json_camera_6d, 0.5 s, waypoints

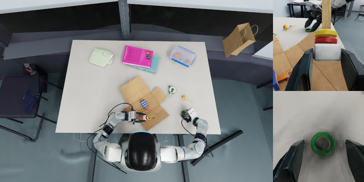R 358 163 1075, -43 -34 83, 82 -53 21, 53. L 55 182 977, 100 6 5, -3 93 -36, 34. Camera 1079, 1 -33 -94
{"right": {"position": [0.358, 0.163, 1.075], "rotation": [-0.370, -0.775, -0.513, 0.822, -0.530, 0.208], "gripper": 0.053}, "left": {"position": [0.055, 0.182, 0.977], "rotation": [0.067, -0.360, -0.931, -0.034, 0.931, -0.363], "gripper": 0.034}}

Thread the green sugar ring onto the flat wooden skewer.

{"right": {"position": [0.355, 0.164, 1.076], "rotation": [-0.374, -0.770, -0.516, 0.817, -0.538, 0.210], "gripper": 0.054}, "left": {"position": [0.055, 0.182, 0.976], "rotation": [0.067, -0.360, -0.930, -0.034, 0.931, -0.363], "gripper": 0.020}}
